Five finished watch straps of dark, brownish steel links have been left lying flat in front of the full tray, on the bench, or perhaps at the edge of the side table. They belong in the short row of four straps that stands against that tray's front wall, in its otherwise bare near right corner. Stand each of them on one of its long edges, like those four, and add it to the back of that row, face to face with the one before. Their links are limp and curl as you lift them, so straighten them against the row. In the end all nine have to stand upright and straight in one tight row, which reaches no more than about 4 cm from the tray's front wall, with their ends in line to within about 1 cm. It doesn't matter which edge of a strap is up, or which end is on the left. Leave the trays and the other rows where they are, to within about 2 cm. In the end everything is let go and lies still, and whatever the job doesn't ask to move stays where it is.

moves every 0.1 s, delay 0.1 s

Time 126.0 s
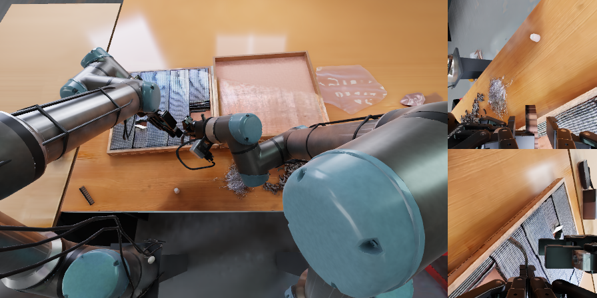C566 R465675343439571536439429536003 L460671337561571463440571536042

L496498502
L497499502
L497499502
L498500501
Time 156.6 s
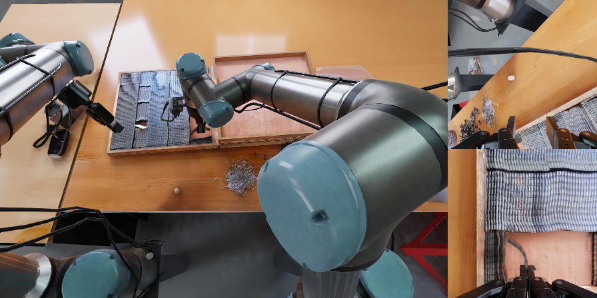C566 R478689353500600500493500600003 L417658335560571464439570537042

hold
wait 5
R499503499
R498507497
R499510497
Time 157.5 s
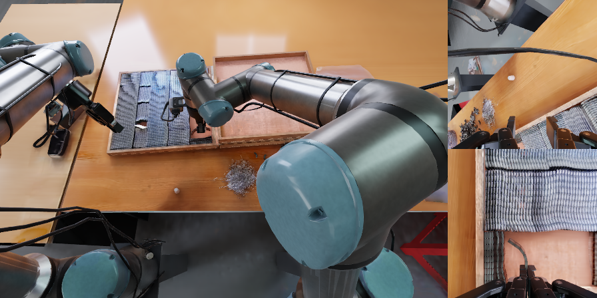C566 R478689353500600500493500600003 L417658335560571464439570537042

R499513496
R499515496
R499516496
R499513497
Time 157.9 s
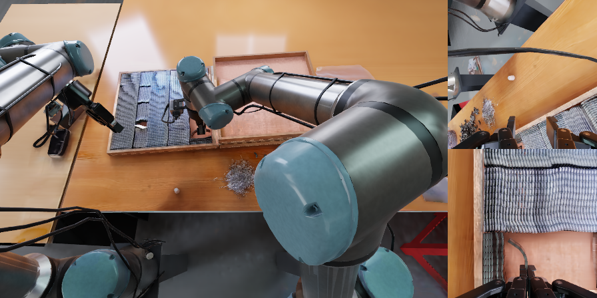C566 R478692353500600500493500600003 L417658335560571464439570537042

R499511497
R499507498500500500514
R500503498500500500509
R500498499500500500509
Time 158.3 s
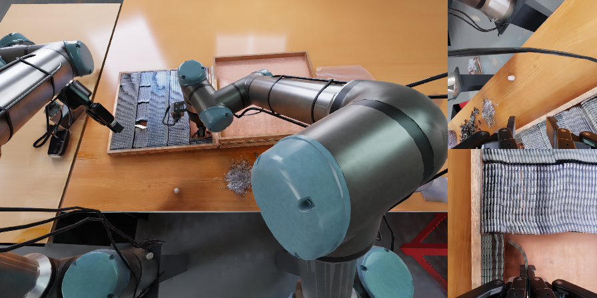C566 R478694353500600500493500600003 L417658335560571464439570537042

R500494499500500500509
R500487498
R499480498
R500483493501500500540
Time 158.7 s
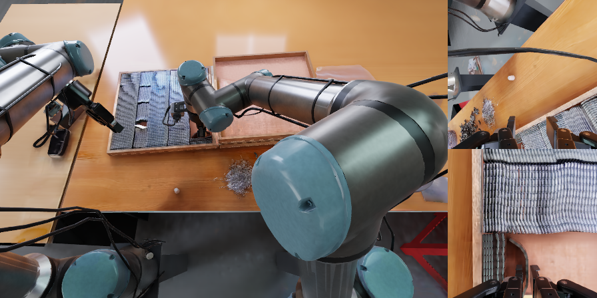C566 R478694352500600499494501600012 L417658335560571464439570537042

R501488488501500500540
R503494484500500500540
R504500480500500500540
R504502479500500500540
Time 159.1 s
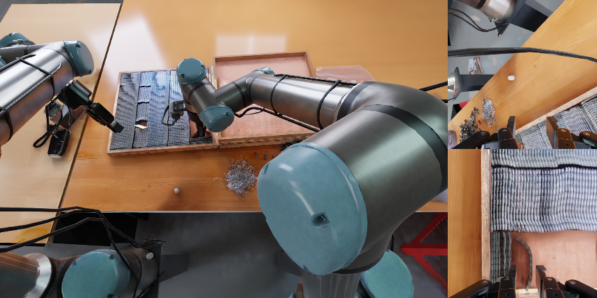C566 R479691350500600500494500600034 L417658335560571464439570537042

R504503478500500500534
R504506484500499500524
R503508489500499500524
R502513494500499501511
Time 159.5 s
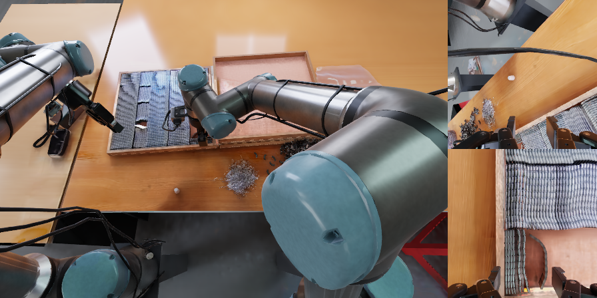C566 R480692346500600500494500600070 L417658335560571464439570537042

R501517497
R500517498
R500515497
R500511495
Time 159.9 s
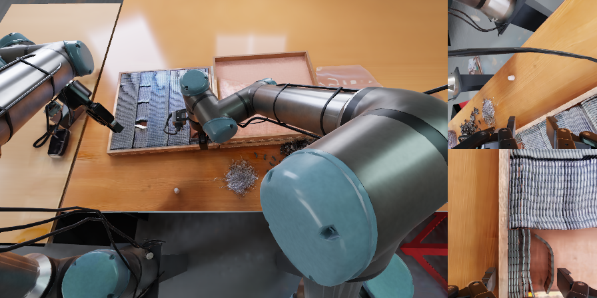C566 R480695345500600500493500600076 L417658335560571464439570537042

R501507491
R501505488
R502503485
R501501484
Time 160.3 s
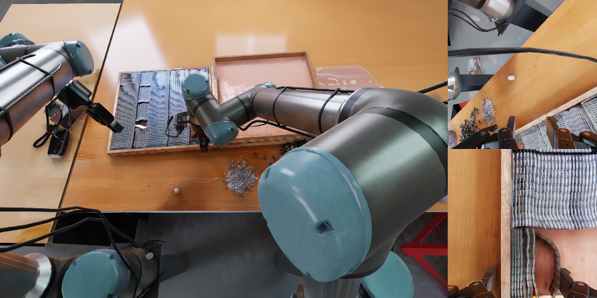C566 R481697343500600500493500600076 L417658335560571464439570537042

R501499483
R501499482
R501499485
R501499487
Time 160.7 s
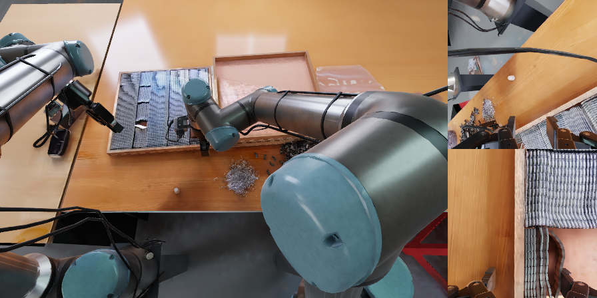C566 R481698340500600500493500600076 L417658335560571464439570537042

R497499494
R493499499
R488499503
R483499505
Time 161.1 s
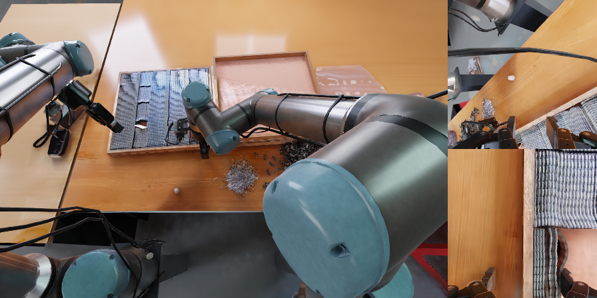C566 R481697338500600500493500600076 L417658335560571464439570537042

R479500504
R477500502
R478500500
R481500498
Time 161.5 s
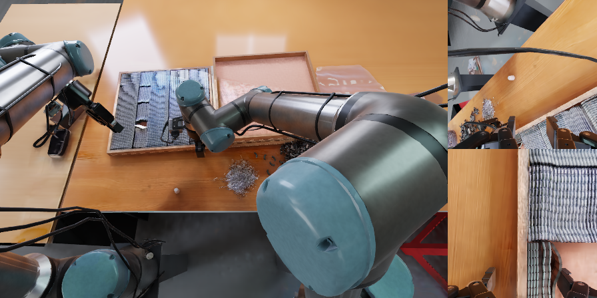C566 R477697339500600500493500600076 L417658335560571464439570537042

R483500496
R488500493
R492500491
R496500492
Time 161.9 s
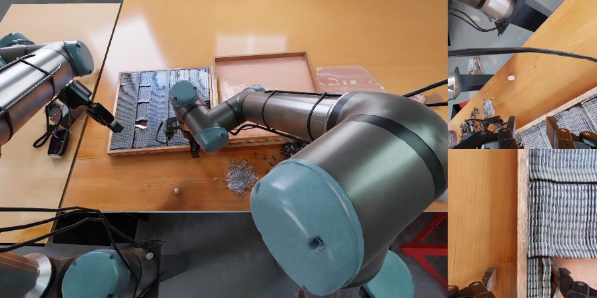C566 R473697339500600500493500600076 L417658335560571464439570537042

R498500493
R499500494
R499499495
R501499498
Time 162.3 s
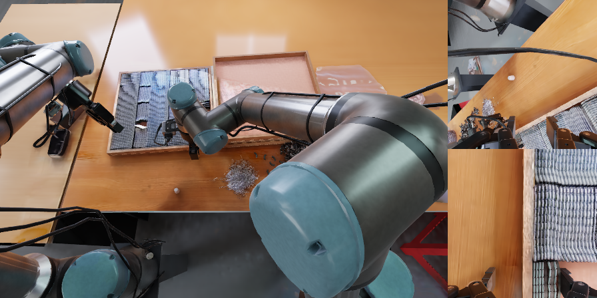C566 R472698337500600500493500600076 L417658335560571464439570537042

R503499502
R509499504
R514498506
R513498505
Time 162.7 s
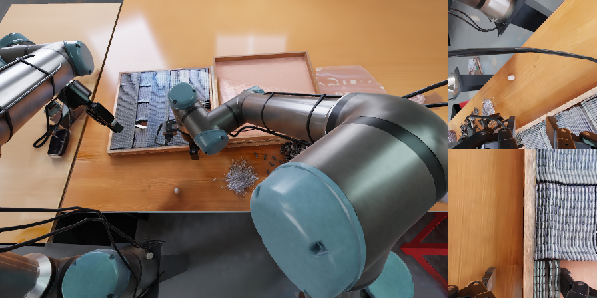C566 R473698337500600500493500600076 L417658335560571464439570537042

R516498504
R518499503
R516499502
R516499500
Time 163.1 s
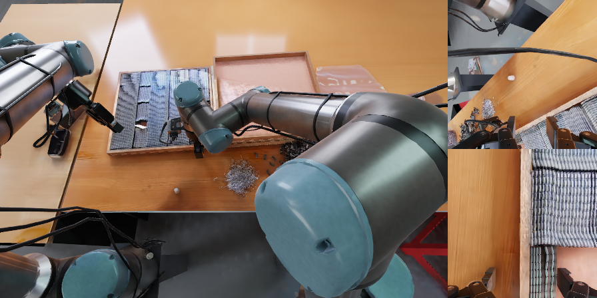C566 R477697338500600500493500600076 L417658335560571464439570537042

R515499499
R512499497
R509499496
R505499495
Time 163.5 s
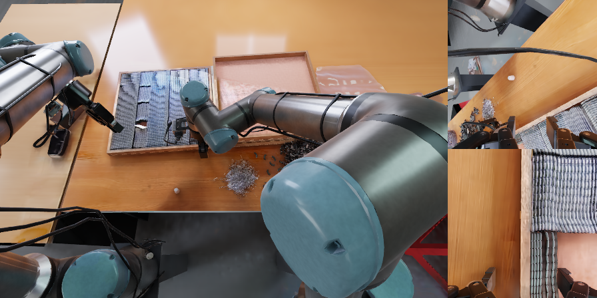C566 R480698338500600500493500600076 L417658335560571464439570537042

R503499495
R501496498
R499493500
R498469501500500500512
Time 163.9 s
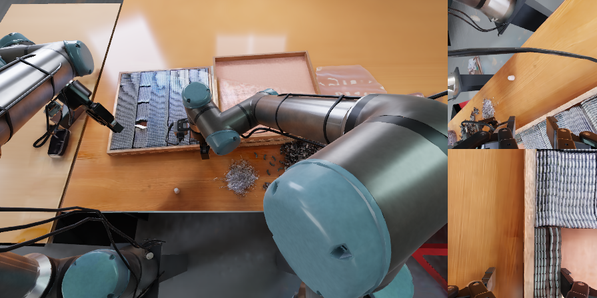C566 R481697337500600500493500600076 L417658335560571464439570537042

R498446501500500500512
R498425501500500500512
R499411500500500500512
R500428499
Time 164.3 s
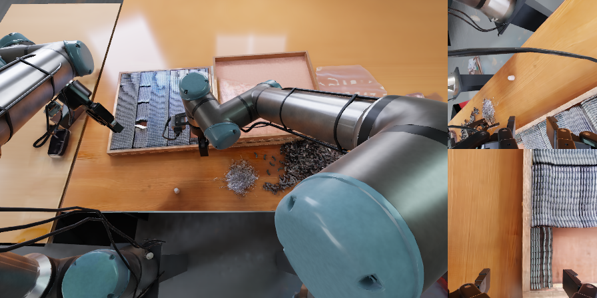C566 R481687338500600500493500600087 L417658335560571464439570537042

R500448499
R500470499
R500484499
R500492499
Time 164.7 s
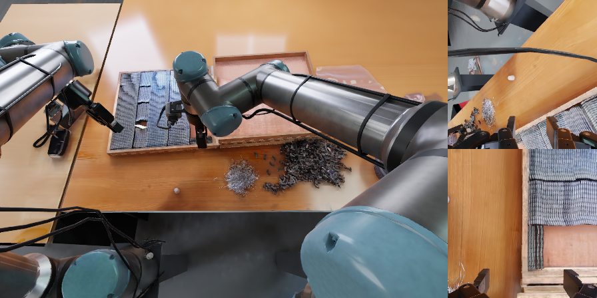C566 R481673338500600499493501600088 L417658335560571464439570537042

R499495499
R499497499
hold
hold
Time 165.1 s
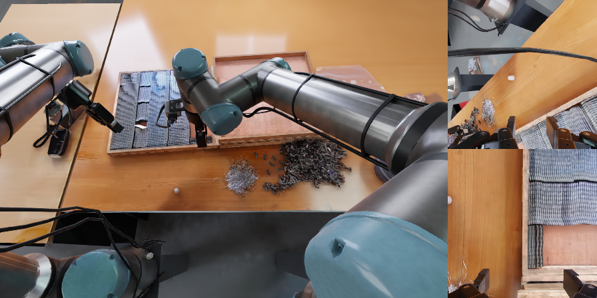C566 R481672338500600500493500600088 L417658335560571464439570537042

hold
hold
hold
hold
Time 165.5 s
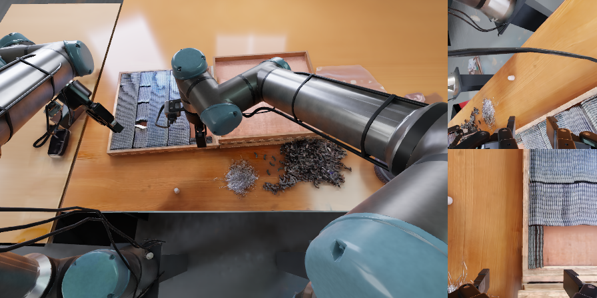C566 R481671338500600500493500600088 L417658335560571464439570537042

hold
hold
hold
hold
